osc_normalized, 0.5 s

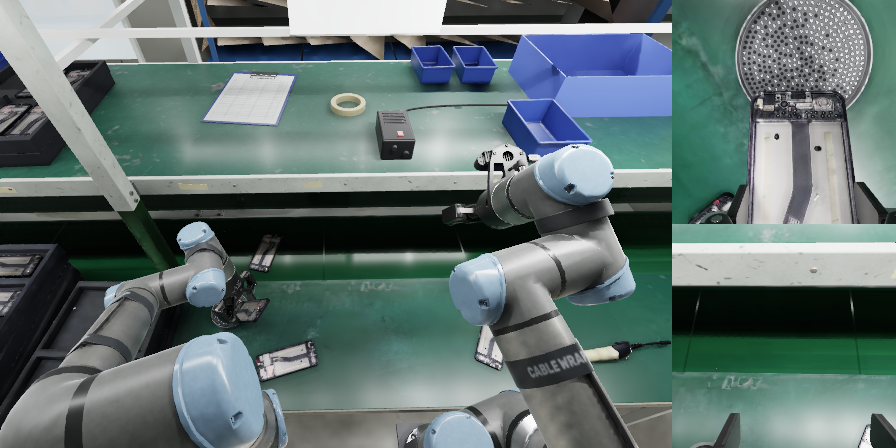R 371 -328 446, 52 3 -85, 1 -100 -2, 88. L 359 216 91, -10 -19 -98, 90 -43 -1, 74. Camera -99 -36 975, 66 -1 -75, -2 -100 0

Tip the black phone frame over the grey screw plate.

[0.000, 0.000, 0.000, 0.000, 0.000, 0.000, -1.00, 0.020, 0.040, 0.034, -0.147, 0.068, 0.011, -0.41]
